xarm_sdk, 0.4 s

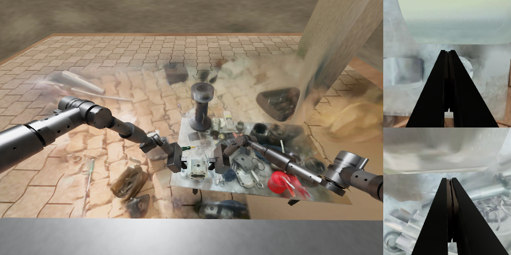R 539 -109 46, -2 41 -91, 100 -2 -4, 0. L 542 53 52, -3 -40 -91, -100 1 3, 0. Base. Camera 85 2 919, 67 1 -74, 1 -100 0
right.set_servo_cartesian([539.1, -109.1, 46.4, -177.7, -23.9, 87.9])
right.set_gripper_position(0)
left.set_servo_cartesian([542.4, 53.3, 52.0, 177.8, -23.9, -89.5])
left.set_gripper_position(0)
base.move(0.0, 0.0, 0.0)

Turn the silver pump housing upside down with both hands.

right.set_servo_cartesian([540.3, -98.0, 49.8, -177.9, -23.6, 87.9])
left.set_servo_cartesian([540.2, 46.0, 53.3, 177.9, -23.3, -89.8])
